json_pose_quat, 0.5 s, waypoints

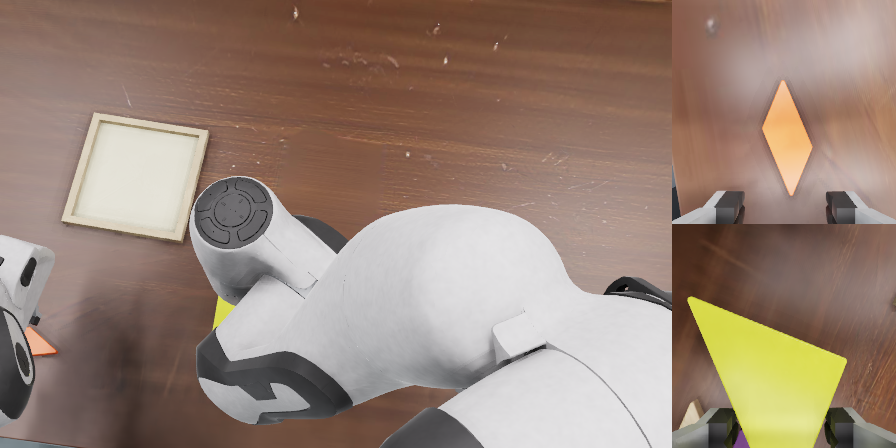R 392 88 66, 1 1 -100, 93 38 2, 49. L 303 351 66, 1 0 -100, 98 -17 1, 46. Camera 149 -34 1020, 34 4 -94, 12 -99 0
{"right": {"position": [0.392, 0.088, 0.066], "rotation": [0.001, 0.558, 0.830, 0.009], "gripper": 0.049}, "left": {"position": [0.303, 0.351, 0.066], "rotation": [0.005, 0.766, 0.643, 0.002], "gripper": 0.046}}

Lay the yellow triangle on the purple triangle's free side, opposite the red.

{"right": {"position": [0.399, 0.100, 0.033], "rotation": [-0.001, 0.558, 0.830, 0.000], "gripper": 0.044}, "left": {"position": [0.309, 0.353, 0.058], "rotation": [-0.001, 0.770, 0.638, 0.003], "gripper": 0.048}}
